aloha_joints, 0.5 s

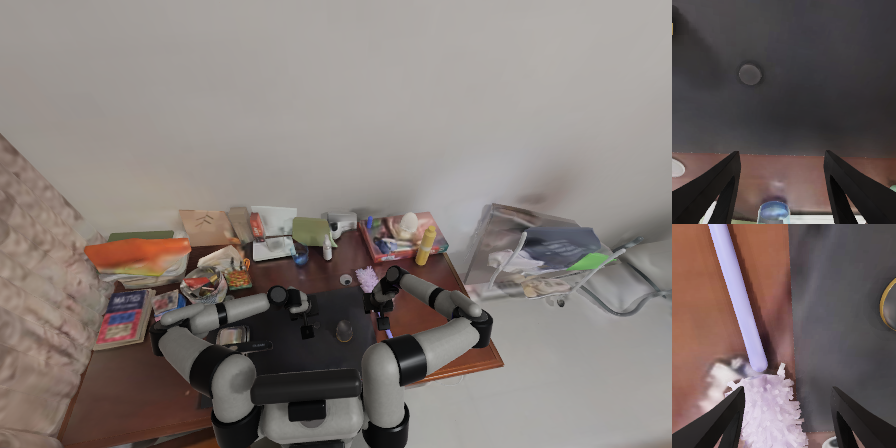R joints -56 61 -72 -101 -58 -49 -45, 360 -219 111, 1 0 -100, -5 100 0, 56. L joints -57 47 -78 -119 -48 -11 -70, 355 53 137, 16 2 -99, -16 99 0, 54. Camera -111 -49 1178, 65 -3 -76, -6 -100 -1
[-0.996, 0.821, -1.360, -2.075, -0.834, -0.189, -1.225, 0.60, -0.983, 1.065, -1.254, -1.759, -1.006, -0.861, -0.789, 0.62]

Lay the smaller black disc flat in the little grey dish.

[-0.809, 0.589, -1.377, -1.817, -0.998, -0.164, -1.185, 0.59, -0.923, 1.028, -1.160, -1.666, -1.346, -1.049, -0.518, 0.56]
